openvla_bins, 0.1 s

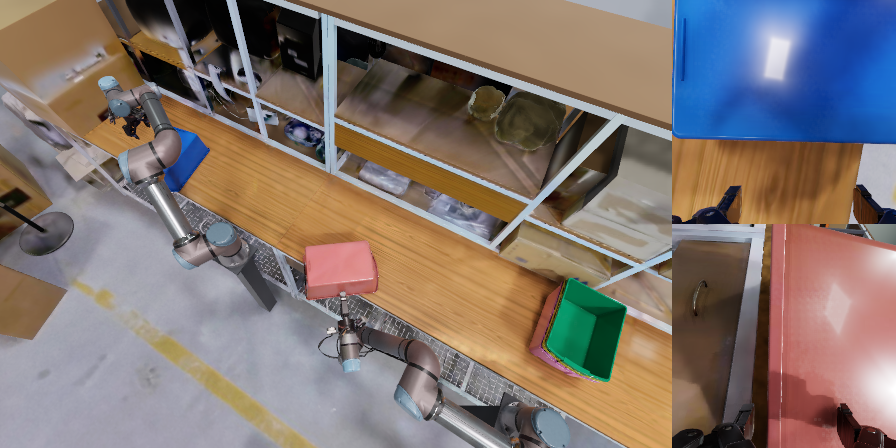R 30 321 1486, -11 -91 41, 1 -41 -91, 68. L -1022 -483 1734, 0 48 88, -34 82 -45, 88. Camera 1479, 0 -48 -88

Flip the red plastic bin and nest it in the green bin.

128 127 126 128 128 128 201 128 128 128 128 128 128 255
